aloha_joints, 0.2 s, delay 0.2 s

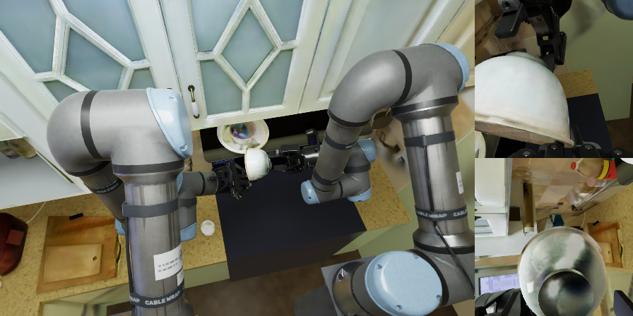R joints -89 -147 -132 48 156 42, 442 -184 777, 24 92 -32, -9 -30 -95, 88. L joints -99 -141 -133 33 37 73, 408 -112 734, 16 -83 -53, -97 -2 -26, 11. Camera -2 26 1561, 52 -11 -85, -20 -98 0
[-1.724, -2.467, -2.321, 0.576, 0.647, 1.276, 0.13, -1.554, -2.558, -2.303, 0.839, 2.724, 0.736, 1.00]

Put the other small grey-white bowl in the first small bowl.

[-1.716, -2.465, -2.325, 0.567, 0.644, 1.288, 0.00, -1.570, -2.546, -2.310, 0.804, 2.735, 0.704, 1.00]
